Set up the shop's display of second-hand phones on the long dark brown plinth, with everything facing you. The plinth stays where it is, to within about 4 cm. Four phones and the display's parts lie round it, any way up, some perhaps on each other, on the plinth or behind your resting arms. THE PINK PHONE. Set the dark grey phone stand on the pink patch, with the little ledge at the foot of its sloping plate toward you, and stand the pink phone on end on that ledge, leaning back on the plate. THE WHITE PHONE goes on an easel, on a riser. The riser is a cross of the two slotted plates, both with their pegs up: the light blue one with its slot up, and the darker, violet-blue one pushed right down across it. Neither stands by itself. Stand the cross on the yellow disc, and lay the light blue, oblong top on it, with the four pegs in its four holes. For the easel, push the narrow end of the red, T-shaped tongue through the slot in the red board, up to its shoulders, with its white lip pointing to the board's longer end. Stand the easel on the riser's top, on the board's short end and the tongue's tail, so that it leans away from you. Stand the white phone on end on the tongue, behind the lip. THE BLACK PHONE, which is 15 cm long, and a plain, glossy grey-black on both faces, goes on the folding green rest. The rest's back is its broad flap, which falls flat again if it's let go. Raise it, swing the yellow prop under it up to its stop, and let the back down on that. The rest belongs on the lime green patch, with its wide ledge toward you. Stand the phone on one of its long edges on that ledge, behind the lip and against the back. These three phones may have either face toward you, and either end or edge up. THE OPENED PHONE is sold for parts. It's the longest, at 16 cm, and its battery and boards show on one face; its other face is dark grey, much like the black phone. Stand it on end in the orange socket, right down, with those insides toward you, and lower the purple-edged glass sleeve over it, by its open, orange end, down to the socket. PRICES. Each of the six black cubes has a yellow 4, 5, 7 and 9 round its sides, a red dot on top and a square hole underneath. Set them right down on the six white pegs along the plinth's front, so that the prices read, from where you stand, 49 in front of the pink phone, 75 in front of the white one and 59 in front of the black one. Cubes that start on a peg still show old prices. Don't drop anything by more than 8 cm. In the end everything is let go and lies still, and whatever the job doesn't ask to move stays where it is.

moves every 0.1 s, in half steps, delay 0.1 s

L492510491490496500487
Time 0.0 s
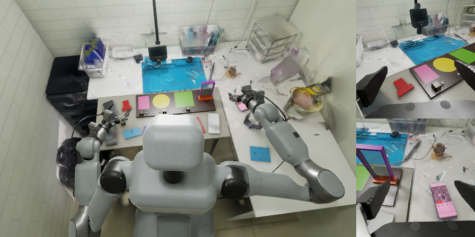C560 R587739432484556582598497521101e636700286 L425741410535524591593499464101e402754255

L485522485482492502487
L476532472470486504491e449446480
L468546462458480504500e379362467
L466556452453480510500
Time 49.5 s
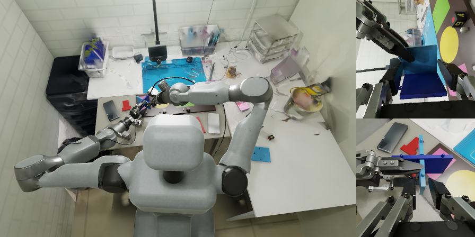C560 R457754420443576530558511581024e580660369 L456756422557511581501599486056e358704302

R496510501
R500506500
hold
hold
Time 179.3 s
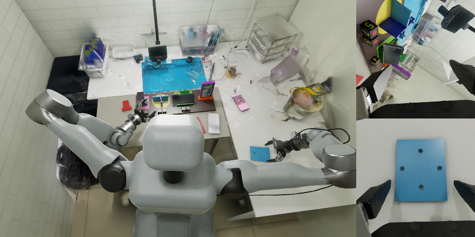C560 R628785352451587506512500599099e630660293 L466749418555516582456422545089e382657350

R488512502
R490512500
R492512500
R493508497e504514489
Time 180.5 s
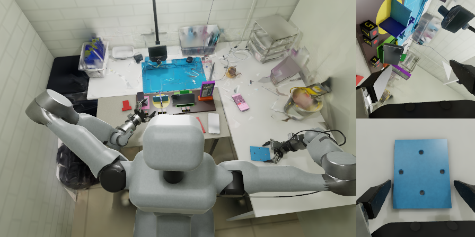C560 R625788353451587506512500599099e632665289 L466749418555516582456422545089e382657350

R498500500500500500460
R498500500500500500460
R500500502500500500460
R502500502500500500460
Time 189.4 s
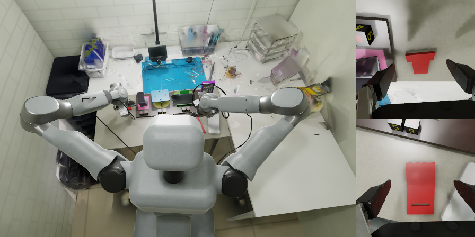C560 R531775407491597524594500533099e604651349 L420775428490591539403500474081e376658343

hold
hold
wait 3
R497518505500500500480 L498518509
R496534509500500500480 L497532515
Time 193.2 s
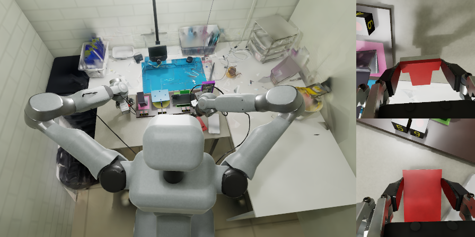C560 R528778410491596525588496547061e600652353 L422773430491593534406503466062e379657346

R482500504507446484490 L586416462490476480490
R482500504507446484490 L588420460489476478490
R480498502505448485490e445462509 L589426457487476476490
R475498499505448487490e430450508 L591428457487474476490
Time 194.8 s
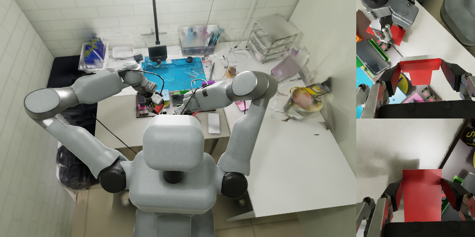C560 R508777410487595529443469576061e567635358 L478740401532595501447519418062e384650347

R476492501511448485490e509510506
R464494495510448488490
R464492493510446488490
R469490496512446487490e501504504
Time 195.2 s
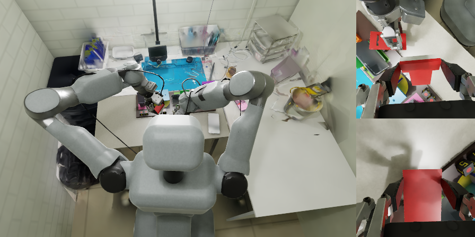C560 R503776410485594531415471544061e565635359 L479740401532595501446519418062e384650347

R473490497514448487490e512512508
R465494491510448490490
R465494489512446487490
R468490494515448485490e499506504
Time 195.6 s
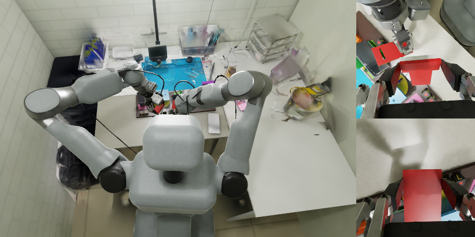C560 R497774410481592533403478504061e564636359 L479740401532595500446519418062e384650347

R472488493515448485490e512512508
R463490487512448489490
R463490487514448487490
R465488491518448486490e503508505
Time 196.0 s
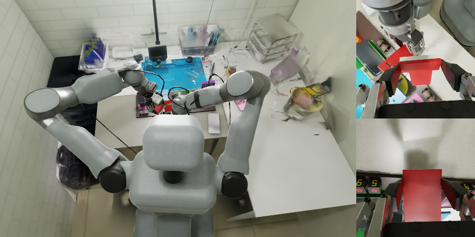C560 R491772409477591536407490464061e563636360 L479740401532595500446519418062e384650347

R466486493520448486490e516516509
R462488485516450489490
R462486483516452487490
R467484488518454486490e505508505
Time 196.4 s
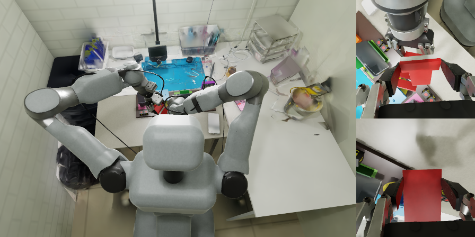C560 R484770408472588538427507432061e563637361 L479740401532595500446519418062e384650347

R474486491516464491490e523522514
R479494488509476496490
R487498488504486497490
R495498495e507508505
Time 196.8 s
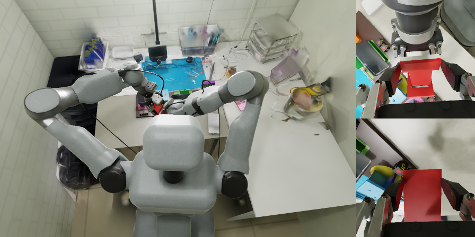C560 R479768407469586540445519418061e564639361 L479740401532595500446519418062e384650347

R498498498e509508504
R497500496
R497498496
R498498498
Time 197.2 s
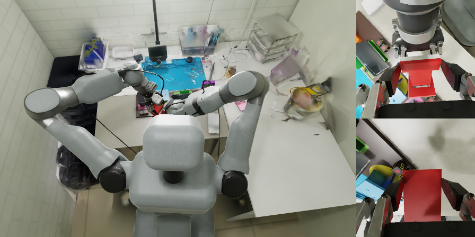C560 R479767407469586540446519418061e565639362 L479740401532595500446519418062e384650347

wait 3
L496508503
L493512506
L493512506
L493510507
L492510510
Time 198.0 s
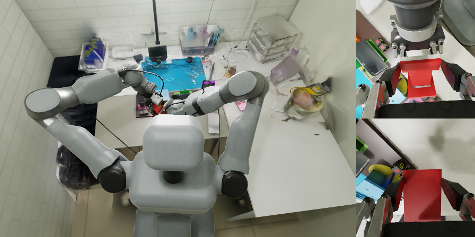C560 R479767407468586540446519418061e565639362 L478742401532595500446518418062e384651347

L493508507
L493508507
L492510510
L493508507
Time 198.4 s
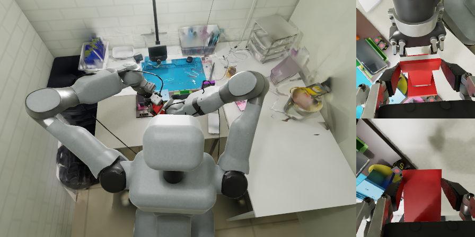C560 R479767407468586540446519418061e565639362 L477743403532595500446519418062e383652348

L497504505
hold
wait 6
L493510506
L486520513
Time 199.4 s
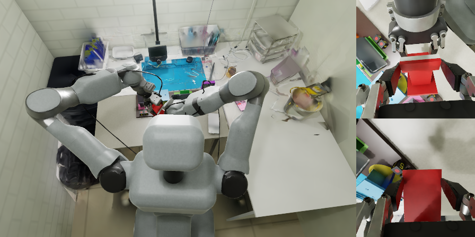C560 R479767407468586540446519418061e565639362 L476744403532595500446519418062e383652348

L483524516
L483524516500498502490
L485522515
L486518511
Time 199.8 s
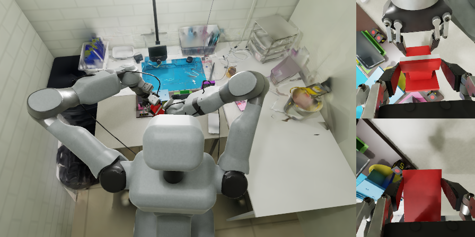C560 R479767407468586540446519418061e565639362 L473749407532595501446519418062e383654349

L490516510
L495510505
L495508503
L493508506
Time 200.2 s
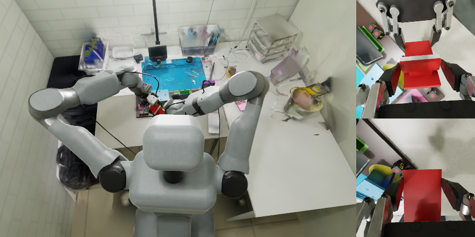C560 R479767407468586540446519418061e565639362 L471751408532595501446519418062e383655350

L491510508
L493510507
L495508505
L496506503
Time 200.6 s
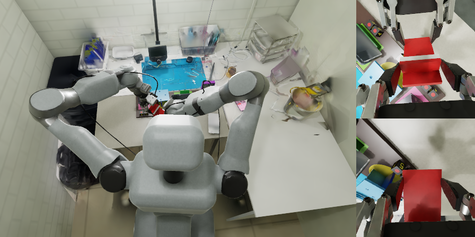C560 R479767407468586540446519418061e565639362 L470753410532595501446519418062e382656350

hold
hold
hold
L500502500502500500514
L500500500502500500513
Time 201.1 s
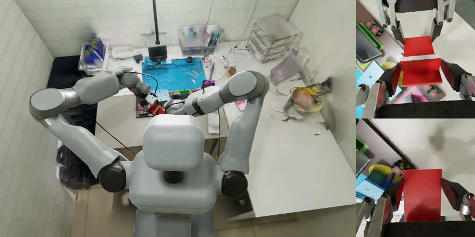C560 R479767407469586540446519418061e565639362 L469754410532595501446519418062e382656350

L500500498500500500511
hold
hold
hold
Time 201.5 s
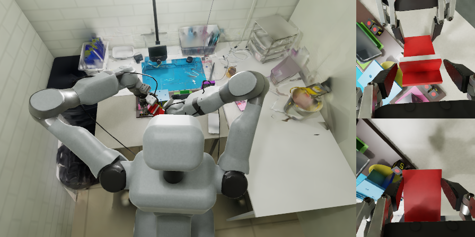C560 R479767407468586540446519418061e565640362 L469754410532595502447519418073e382656349

hold
L494478499
L485456499
R499492504499510504490e531528514 L460440502500496492500
R498482509498520509490e544536516 L433436501500494482500
R494472509493532518490 L406448501499490474500
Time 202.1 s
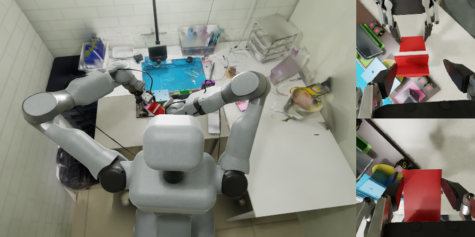C560 R479766408469585542442518421061e568642363 L463745408535594500448520417073e377658343

R493462516495542524490 L395460497498488468500
R494456522495548526490 L412474500499490474500
R494456520495548526490 L435482503498492482500
R494458522495548527490e528526507 L470488502500496490500e491506475
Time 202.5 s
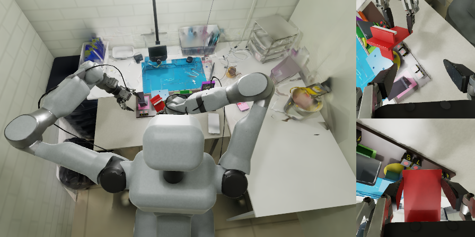C560 R479758411470582548418503444061e574645363 L446738407552585501457527414073e365668328

R494464522496548529490e531532510 L489496504e500490490
R494468520494548532490
R494468520494546532490
R494470522495546534490
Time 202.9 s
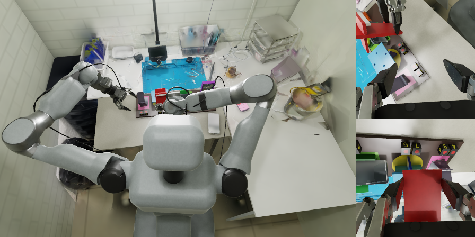C560 R478750416471577557404482477061e578649365 L443737407555584502459529413073e364669325

R494474522497544535490
R496476521497544535490
R497480517495544534490 Le504484501
R495480517495542536490 Le506482501
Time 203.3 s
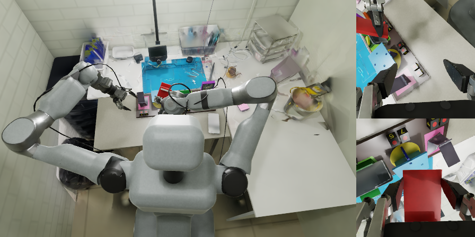C560 R478744421473571565410457510061e582655366 L443737408555584502459529413073e364669325

R494478520495542538490 L496502501
R497480523490534539490
R494490511499522525490
R499490516503530526490e497860533
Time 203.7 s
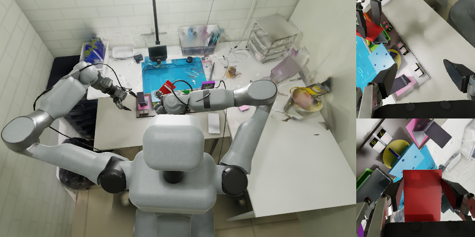C560 R477740425473568568429438534061e584667369 L443737407555584502459529413074e365667325

R493486516503544536490e455944521
R507486525490552549490e451900500 Le506482501
R534488536485552546490e460798475 Le506480501
R547506531484540532490e475684468
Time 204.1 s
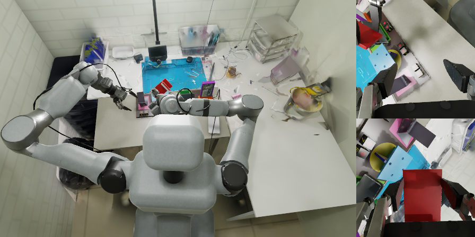C560 R472735428472562574441428538061e583701374 L443737408555584502459529413074e365665325

R519518504488514513490
R497502496
hold
hold
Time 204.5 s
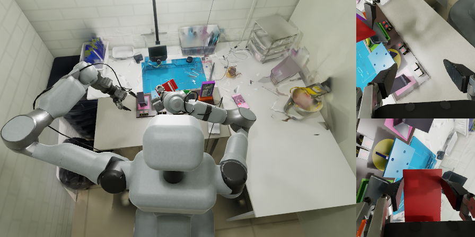C560 R477736430475563573453426548061e580721371 L443737408555584502459529413074e365665325

hold
hold
hold
hold
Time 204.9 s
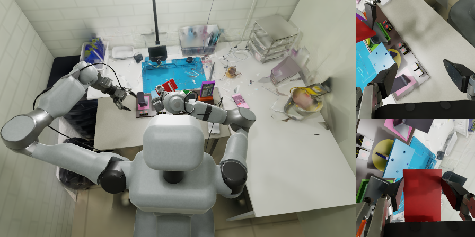C560 R477736430475563573453426548061e581721370 L443737408555584502459529413074e365664325

R503508514495492505490
R506514527490484510490
R521502555484486524490e572480471
R523486565479488537490
R532460577483502546490
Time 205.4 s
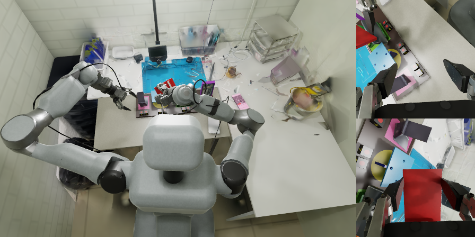C560 R476738435457566562457425550061e590720366 L443737408555584502459529413074e365664325

R523450571484508552490e553484471
R509478553485518548490e542482477
R503502542484528544490
R489524517484532540490
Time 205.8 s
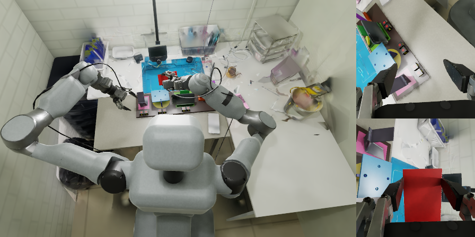C560 R478730447439552559492421561061e600717361 L443737408555584502459529413074e365664325

R488524511485538538490e513492493
R484518501487536537490e504490499
R487508505489536537490
R492500510491536537490
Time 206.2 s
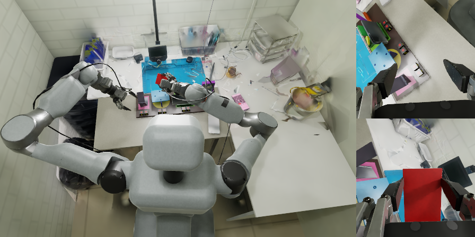C560 R475732451443540571534433566061e601717360 L443737408555584502459529413074e365664325

R485500507492536538490e479498517
R485498507492536538490e472496522
R486492509495534538490
R489490508496536540490
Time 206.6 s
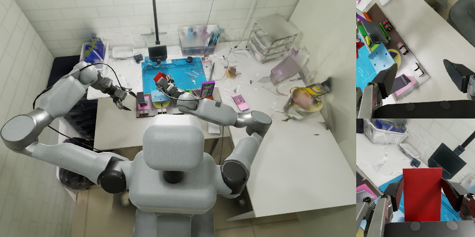C560 R474731454455530584569452554061e596718363 L443737408555584502459529413074e365664325

R492504502494538540490e451500530
R495512495494538540490e445496532
R498516492493536538490
R503526487491536535490
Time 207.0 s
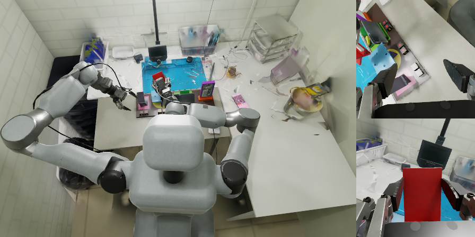C560 R473731454473522594593480532061e585719369 L443737408555584502459529413074e365664325

R506540480487536535490e436500525
R501546485492524522490e457488519
R499546496497510507490
R505530503
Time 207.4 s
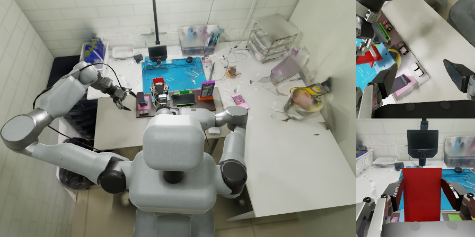C560 R473738451488524596599501512061e575721373 L443737408555584502459529413074e365664325

R504512501e497492505
Re499488504
hold
hold
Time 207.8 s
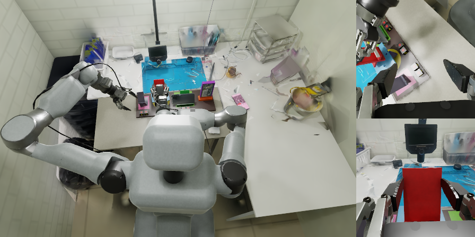C560 R474741451489525596599502511061e574720373 L443737408555584502459529413074e365664325

hold
R500508500
R498514498498500498490
R498520498e493462514
R498514498e491448518
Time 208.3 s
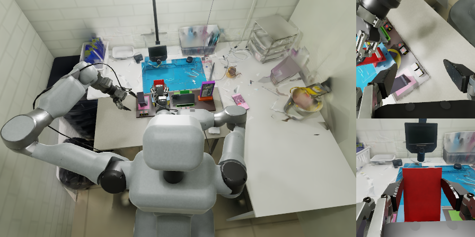C560 R473743451489526596599502511061e574719374 L443737408555584502459529413074e365664325

R503504504
R502510502
R502516502e492464512
R500514500e489450515
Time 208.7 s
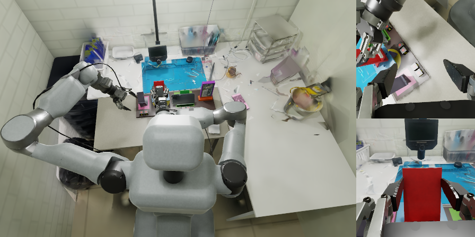C560 R474745450489526596599502511061e572713376 L443737408555584502459529413074e365664325

hold
hold
hold
hold
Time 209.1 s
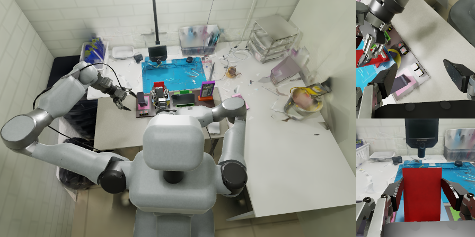C560 R473746450489526596599501511061e571708377 L443737408555584502459529413074e365664325

R500500502498500500519
R500500502498500500519
R502500502500500500516
R502502500500500500505
